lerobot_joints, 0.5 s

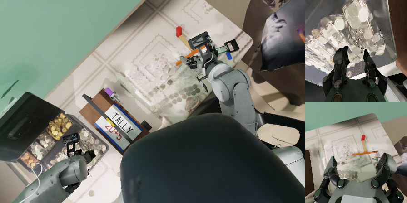R joints -88 -78 92 -127 -78 -4 65, 457 -245 246, 81 11 -58, 16 -99 4, 121. L joints 34 -12 19 -120 -5 39 -13, 206 337 32, 21 0 -98, 0 -100 0, 42. Camera 190 20 1054, 15 -5 -99, -32 -95 0
{"right_j1.pos": -88.4, "right_j2.pos": -78.4, "right_j3.pos": 92.3, "right_j4.pos": -127.3, "right_j5.pos": -77.8, "right_j6.pos": -3.6, "right_j7.pos": 64.8, "right_grip.pos": 100, "left_j1.pos": 33.7, "left_j2.pos": -11.6, "left_j3.pos": 19.1, "left_j4.pos": -119.7, "left_j5.pos": -4.8, "left_j6.pos": 38.5, "left_j7.pos": -13.3, "left_grip.pos": 35}

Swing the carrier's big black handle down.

{"right_j1.pos": -88.3, "right_j2.pos": -79.5, "right_j3.pos": 90.1, "right_j4.pos": -129.3, "right_j5.pos": -76.8, "right_j6.pos": -2.7, "right_j7.pos": 70.1, "right_grip.pos": 45, "left_j1.pos": 32.1, "left_j2.pos": -8.8, "left_j3.pos": 18.6, "left_j4.pos": -123.0, "left_j5.pos": -3.7, "left_j6.pos": 39.2, "left_j7.pos": -15.9, "left_grip.pos": 35}
